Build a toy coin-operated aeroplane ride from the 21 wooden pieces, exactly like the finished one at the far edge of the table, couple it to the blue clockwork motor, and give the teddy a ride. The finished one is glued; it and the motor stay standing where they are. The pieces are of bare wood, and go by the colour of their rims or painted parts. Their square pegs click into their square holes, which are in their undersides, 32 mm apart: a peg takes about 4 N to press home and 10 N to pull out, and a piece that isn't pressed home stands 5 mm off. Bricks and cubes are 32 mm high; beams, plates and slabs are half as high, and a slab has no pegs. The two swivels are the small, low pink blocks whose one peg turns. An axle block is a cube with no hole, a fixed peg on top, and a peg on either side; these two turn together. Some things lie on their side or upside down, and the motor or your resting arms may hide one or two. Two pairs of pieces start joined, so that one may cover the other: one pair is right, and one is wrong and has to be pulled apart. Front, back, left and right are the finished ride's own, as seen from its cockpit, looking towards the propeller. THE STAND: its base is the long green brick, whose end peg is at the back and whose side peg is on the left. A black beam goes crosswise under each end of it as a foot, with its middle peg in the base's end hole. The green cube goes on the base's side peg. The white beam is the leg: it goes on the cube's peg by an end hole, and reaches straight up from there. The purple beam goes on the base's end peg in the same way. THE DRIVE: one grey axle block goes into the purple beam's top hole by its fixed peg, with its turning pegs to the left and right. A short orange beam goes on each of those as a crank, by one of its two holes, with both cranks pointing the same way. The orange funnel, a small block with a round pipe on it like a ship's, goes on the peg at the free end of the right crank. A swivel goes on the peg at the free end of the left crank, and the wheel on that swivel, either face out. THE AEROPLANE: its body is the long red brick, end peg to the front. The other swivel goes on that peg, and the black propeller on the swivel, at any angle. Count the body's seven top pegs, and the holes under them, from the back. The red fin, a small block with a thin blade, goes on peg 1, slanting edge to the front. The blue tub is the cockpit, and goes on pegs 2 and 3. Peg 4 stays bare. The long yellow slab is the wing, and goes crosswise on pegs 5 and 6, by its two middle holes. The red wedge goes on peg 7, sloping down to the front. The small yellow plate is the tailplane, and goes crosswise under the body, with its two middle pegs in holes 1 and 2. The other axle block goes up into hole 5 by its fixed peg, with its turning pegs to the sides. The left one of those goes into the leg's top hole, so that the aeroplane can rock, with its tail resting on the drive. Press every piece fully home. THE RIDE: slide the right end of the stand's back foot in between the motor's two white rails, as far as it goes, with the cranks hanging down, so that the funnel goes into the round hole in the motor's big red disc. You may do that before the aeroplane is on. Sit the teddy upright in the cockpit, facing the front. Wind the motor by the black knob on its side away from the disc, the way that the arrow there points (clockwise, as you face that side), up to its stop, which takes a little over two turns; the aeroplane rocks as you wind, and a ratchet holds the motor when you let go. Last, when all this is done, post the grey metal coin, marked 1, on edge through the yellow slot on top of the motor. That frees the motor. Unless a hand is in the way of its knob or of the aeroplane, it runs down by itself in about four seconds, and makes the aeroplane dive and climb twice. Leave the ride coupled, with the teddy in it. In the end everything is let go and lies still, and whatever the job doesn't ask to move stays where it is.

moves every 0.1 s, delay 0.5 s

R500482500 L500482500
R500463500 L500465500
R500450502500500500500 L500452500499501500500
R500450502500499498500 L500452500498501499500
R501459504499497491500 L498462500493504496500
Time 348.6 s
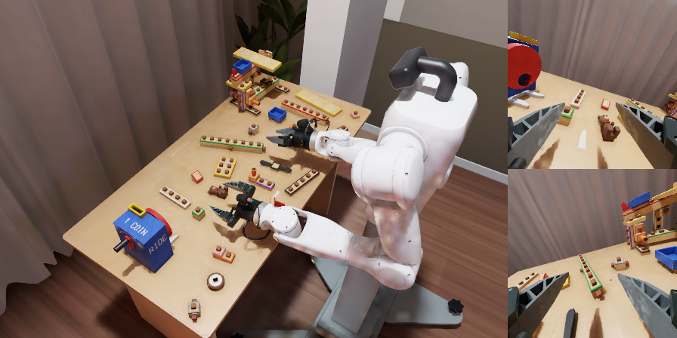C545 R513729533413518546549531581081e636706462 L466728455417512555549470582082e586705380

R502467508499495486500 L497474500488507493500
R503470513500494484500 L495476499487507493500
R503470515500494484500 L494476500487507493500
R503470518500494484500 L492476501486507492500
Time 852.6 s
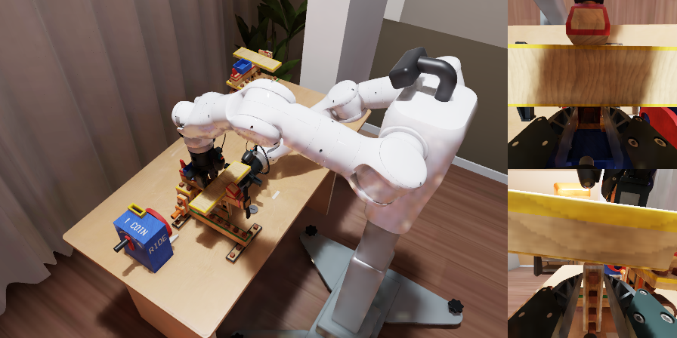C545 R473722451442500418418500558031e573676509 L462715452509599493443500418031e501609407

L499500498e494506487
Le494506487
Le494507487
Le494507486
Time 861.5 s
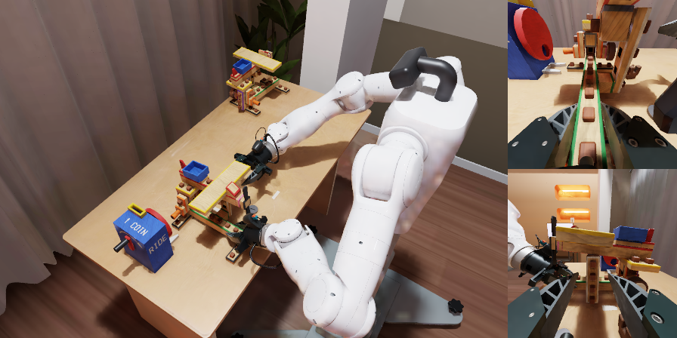C545 R481722463442500418418500558049e580674519 L476747433429550549557500582031e536672335

L498499498
L495499497
L494498496
L493498495
L494498496
L496498498
L497498498
L497498498
L496498499
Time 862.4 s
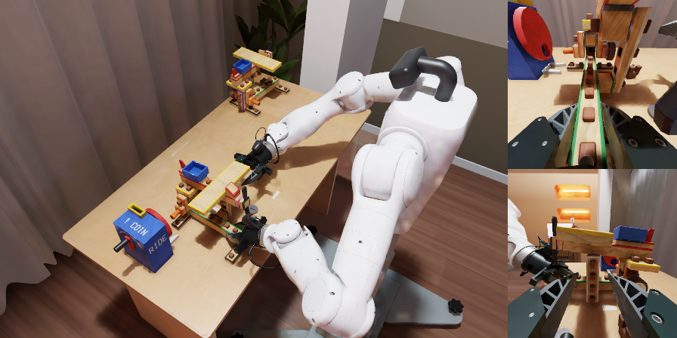C545 R481722463442500418418500558049e580674519 L476747432429550550558500582031e536671335

L496498499
L497499499
L498499500
hold
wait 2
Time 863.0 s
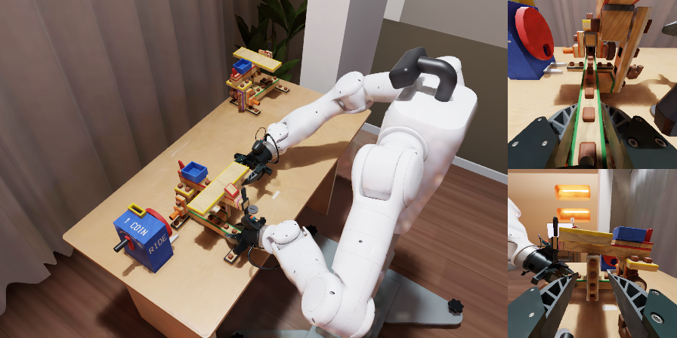C545 R481722463442500418418500558049e580674519 L475747432429550550557500582031e536671335

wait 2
L500499499
L500499497
L498500494
L496500493
L495500492
L495500492
L496500492
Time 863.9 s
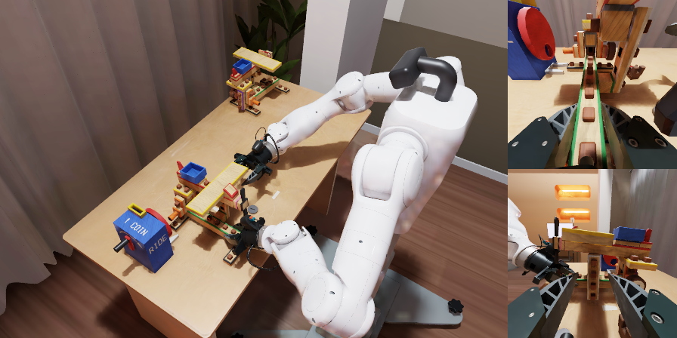C545 R481722463442500418418500558049e580674519 L474747431429550549557500582031e536670335

L496500493
L497500495
L497500495
L497500494
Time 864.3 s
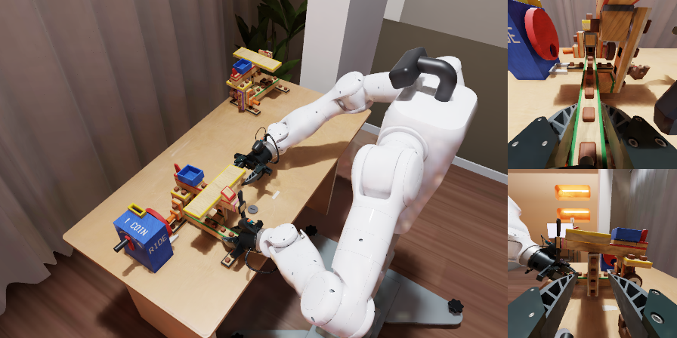C545 R481722463442500418418500558049e580674519 L473747429429550549557500582031e535668334

L497500495
L499500498e503501499
hold
hold
